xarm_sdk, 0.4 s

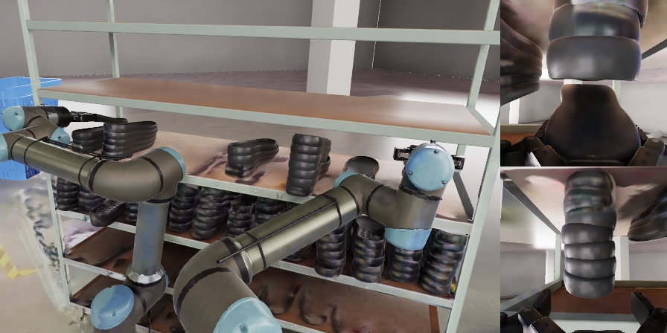R 795 38 1056, 60 78 -18, -79 61 1, 88. L -116 785 1023, 50 86 -15, -86 50 0, 82. Camera 162 -731 1319, 22 92 -32, 97 -22 3
right.set_servo_cartesian([794.6, 38.0, 1055.7, 178.2, 79.4, -129.6])
right.set_gripper_position(850)
left.set_servo_cartesian([-116.2, 784.7, 1022.7, -178.4, 81.5, -118.6])
left.set_gripper_position(794)

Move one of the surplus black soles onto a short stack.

right.set_servo_cartesian([794.6, 38.2, 1055.7, 178.1, 79.5, -129.6])
left.set_servo_cartesian([-122.6, 790.0, 984.2, -178.7, 80.7, -118.8])
left.set_gripper_position(406)
